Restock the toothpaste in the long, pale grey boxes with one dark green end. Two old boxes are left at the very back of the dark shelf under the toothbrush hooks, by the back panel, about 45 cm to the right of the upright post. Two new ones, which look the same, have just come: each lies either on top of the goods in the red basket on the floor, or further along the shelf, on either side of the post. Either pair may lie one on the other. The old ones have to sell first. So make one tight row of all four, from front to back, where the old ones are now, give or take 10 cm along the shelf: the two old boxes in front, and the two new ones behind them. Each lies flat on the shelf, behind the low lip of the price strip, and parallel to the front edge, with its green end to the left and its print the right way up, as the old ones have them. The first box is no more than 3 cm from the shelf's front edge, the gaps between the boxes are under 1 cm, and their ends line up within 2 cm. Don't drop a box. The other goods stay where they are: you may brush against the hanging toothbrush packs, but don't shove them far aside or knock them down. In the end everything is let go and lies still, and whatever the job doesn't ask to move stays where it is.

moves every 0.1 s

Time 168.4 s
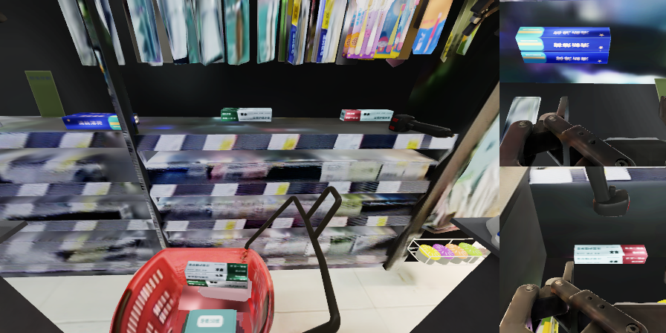C527 R655476399498589546400500497087e645431250 L337473391500587550400501497088e355433240

L507502497499500500473
L513505494498501499473
L533512486494502498475
L552517478491503497486
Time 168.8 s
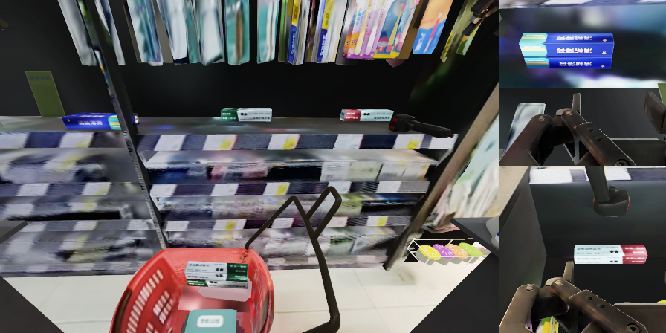C527 R655476399498589546400500497087e645431250 L341475389500588547400501498063e355433240

L571522470489504495495
L582525465488504495500
L587528461487504494500
L587529460487504494500
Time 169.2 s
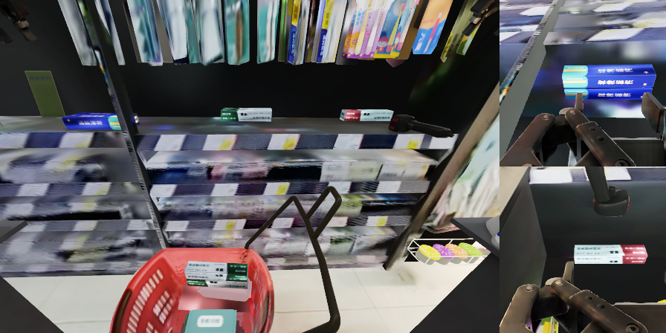C527 R655476399498589546400500497087e645431250 L364483381506594534400506503060e351434239

L586530459486504494500
L585531460486504495500
L582537462485503495500
L580544465484501496500
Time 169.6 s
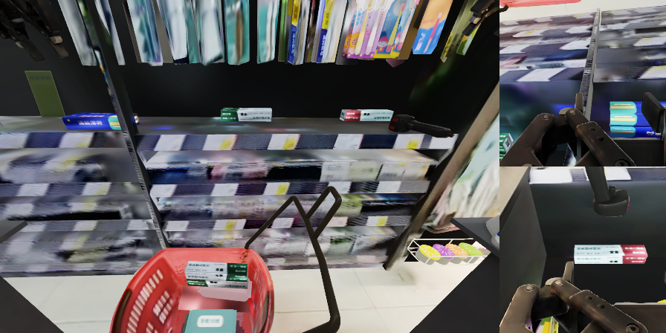C527 R655476399498589546400500497087e645431250 L389493369513597521401512506060e346432241

L573557471482498496500
L568566478482495497500
L558578487483491498500
L551585491483489499500
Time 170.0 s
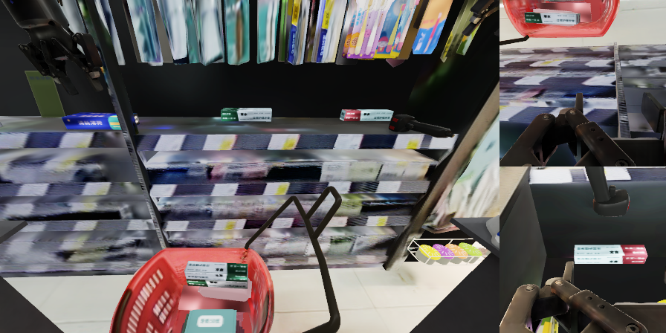C527 R655476399498589546400500497087e645431250 L408512362515599506401515499060e347421254

L543591495483486499500
L539595497483485500500
L537597498484484500500
L538598498484484500500
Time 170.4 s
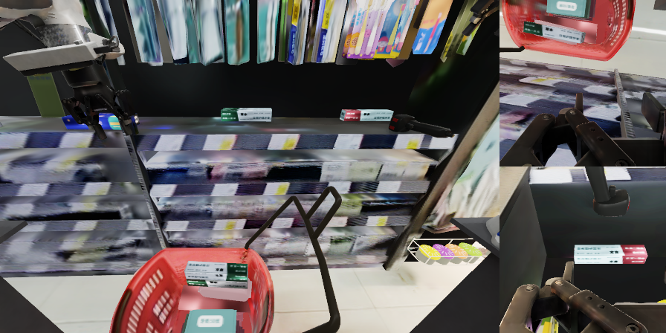C527 R655476399498589546400500497087e645431250 L416539360515599494402514483060e358408281

L543597498487482501500
L548595499489481501500
L556594498493479502500
L560594497496478504500
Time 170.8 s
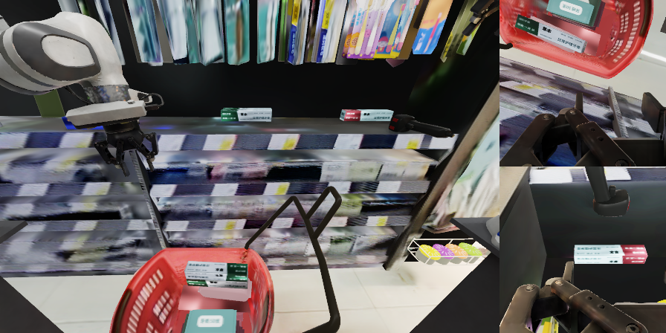C527 R655476399498589546400500497087e645431250 L426564359513599490407508464060e373408317

L565592494501476506500
L564588493504476507500
L550567496506482506500e585553516
L550560498509483508500e587552484
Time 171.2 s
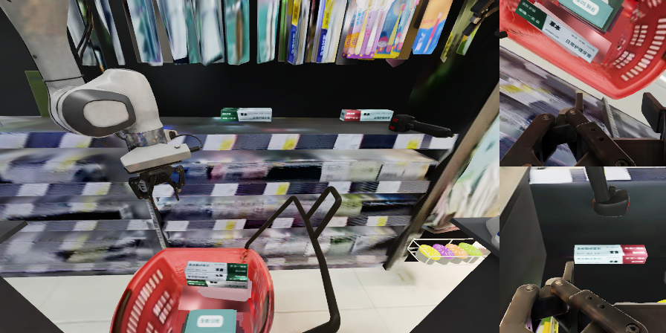C527 R655476399498589546400500497087e645431250 L440588355507599493416502445060e395423334

L539542503509487506500
L545545505512484508500
L536534506510487505500
L542546503511482507500
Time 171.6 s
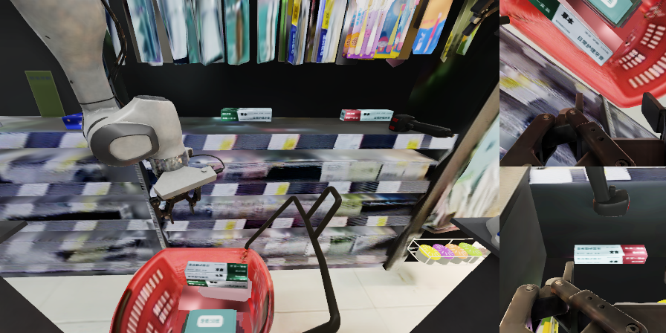C527 R655476399498589546400500497087e645431250 L450599354500600502425501434060e414436324

L547559498512477508500
L546568497511472507500
L545574495511470505500
L536577496509466502500
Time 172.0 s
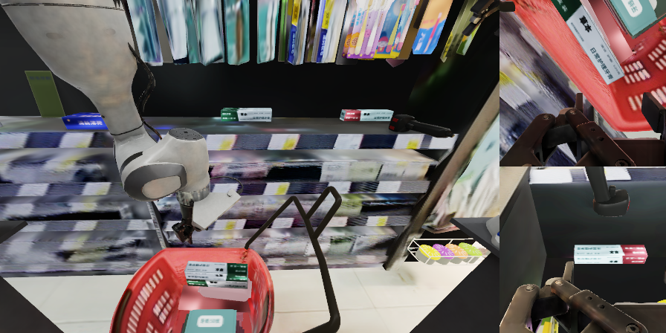C527 R655476399498589546400500497087e645431250 L461616350491599509446503416060e429453309

L528577499508464499500
L524575501507462497500
L522572500506462496500
L520558500505469496500
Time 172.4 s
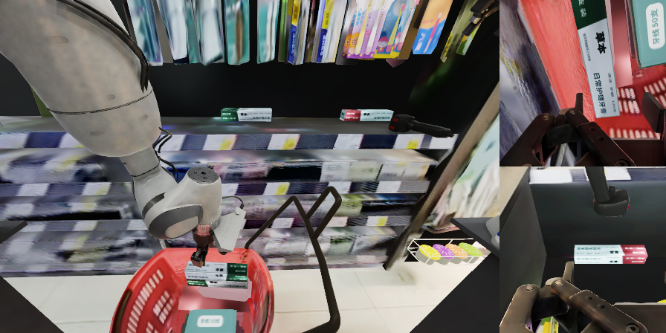C527 R655476399498589546400500497087e645431250 L466637348488599512480509402060e435474303

L519545499504476497500
L516527500502486498500
L514513501501492498500
L511503502501496499500
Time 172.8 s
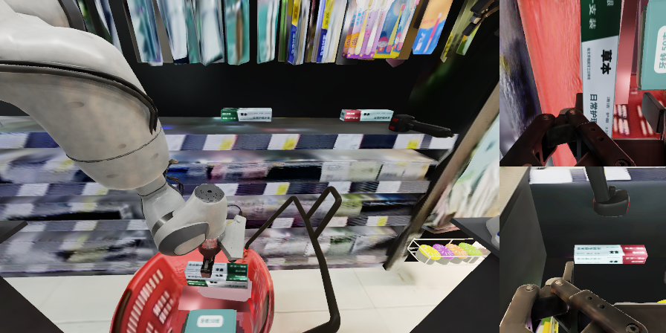C527 R655476399498589546400500497087e645431250 L468647348489599513495512401060e436485301

L508499502
L506498501
L504498500
L503499500
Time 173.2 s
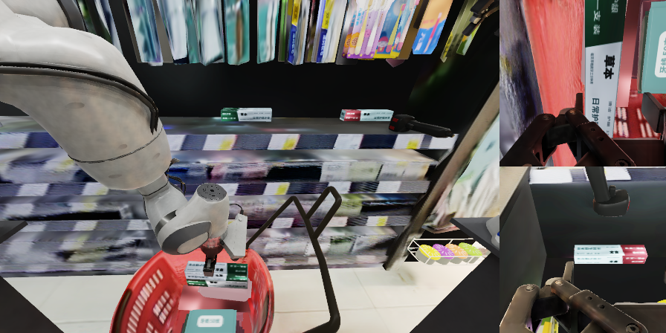C527 R655476399498589546400500497087e645431250 L470646348489599513497512401060e436486300

hold
hold
hold
hold
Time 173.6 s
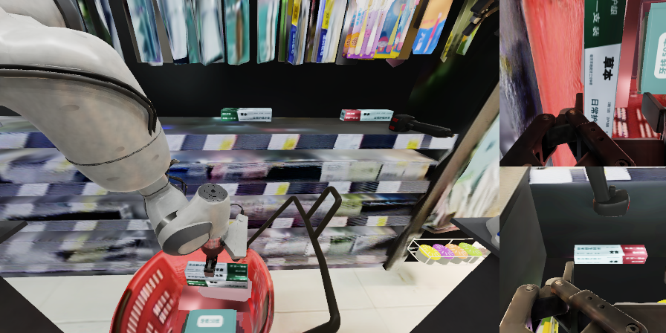C527 R655476399498589546400500497087e645431250 L470646348489599513497513401060e436486299

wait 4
L501504502
L502509505
L504518510
L505527513
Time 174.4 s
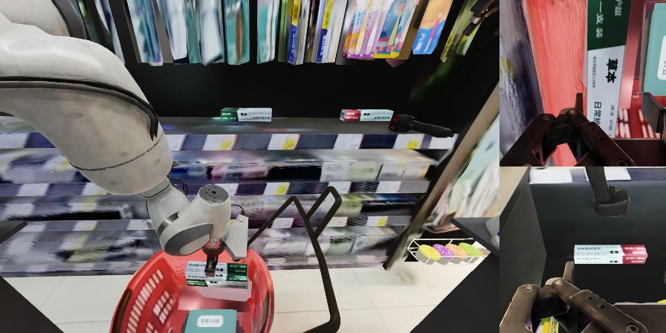C527 R655476399498589546400500497087e645431250 L470649349489598513497513401060e436489300

L504532512
L504536509
L503536506
L504536503
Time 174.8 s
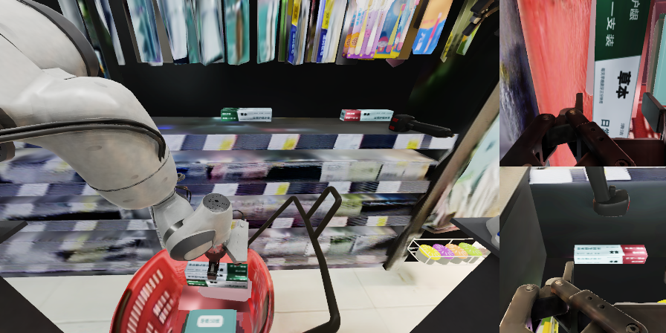C527 R655476399498589546400500497087e645431250 L470657351488598513497513401060e435497302

L504532502
L504528502
L504518503499500499460
L504510503499500499460
